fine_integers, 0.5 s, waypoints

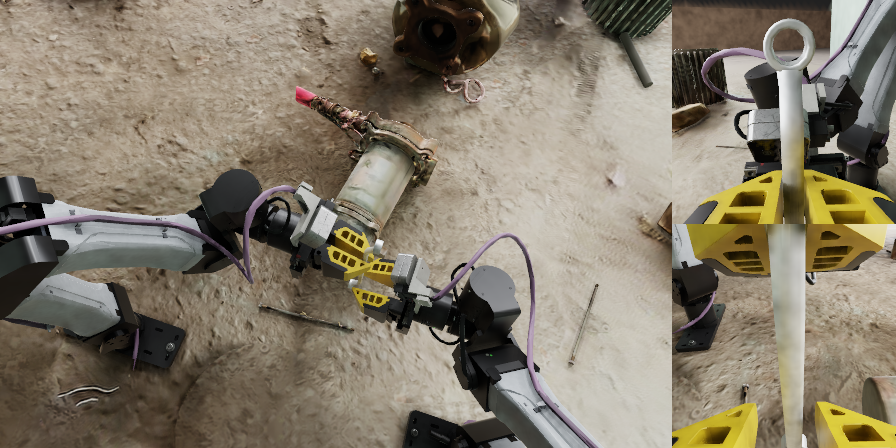R 177 -56 162, 7 98 -17, 100 -7 -2, 28. L 181 -43 247, -8 -99 10, -100 8 0, 9. Camera 0 -13 747, 40 4 -91, 30 -95 9
17656,-5564,16231,-14026,-12815,-11538,2844,18065,-4251,24727,10775,-11757,11890,866

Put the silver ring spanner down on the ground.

18080,-5264,16857,-14012,-12883,-11822,2962,18060,-4244,24716,10778,-11756,11888,0
